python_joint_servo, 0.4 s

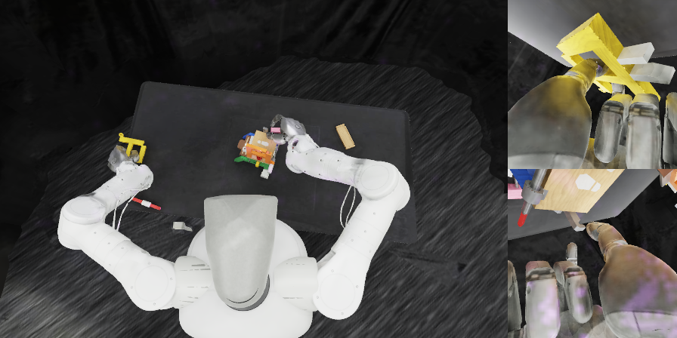R joints 100 -31 -44 91 -37 -39 -18, 552 -77 162, 26 56 -79, -92 40 -2, 28, tips -45 -77 198, -43 -112 198, -24 -78 98, -3 -82 92, 18 -87 80. L joints 88 -59 -49 77 -35 -53 -33, 501 513 47, 52 5 -85, 11 99 13, 14, tips -41 82 193, -42 103 194, -25 75 101, -5 78 96, 15 80 86. Camera 42 -27 1288, 30 1 -96, 2 -100 -1
right.servo_j([1.746, -0.548, -0.773, 1.582, -0.653, -0.675, -0.312])
right.gripper.move(0.028)
right.move_thumb(-0.045, -0.077, 0.198)
right.move_index(-0.043, -0.112, 0.198)
right.move_middle(-0.024, -0.078, 0.098)
right.move_ring(-0.003, -0.082, 0.092)
right.move_little(0.018, -0.087, 0.080)
left.servo_j([1.542, -1.034, -0.847, 1.347, -0.606, -0.928, -0.573])
left.gripper.move(0.014)
left.move_thumb(-0.041, 0.082, 0.193)
left.move_index(-0.042, 0.103, 0.194)
left.move_middle(-0.025, 0.075, 0.101)
left.move_ring(-0.005, 0.078, 0.096)
left.move_little(0.015, 0.080, 0.086)

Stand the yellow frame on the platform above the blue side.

right.servo_j([1.760, -0.552, -0.772, 1.593, -0.653, -0.669, -0.320])
right.gripper.move(0.030)
right.move_thumb(-0.045, -0.078, 0.198)
right.move_index(-0.042, -0.111, 0.198)
left.servo_j([1.556, -1.055, -0.847, 1.353, -0.608, -0.906, -0.564])
left.gripper.move(0.000)
left.move_little(0.015, 0.081, 0.086)
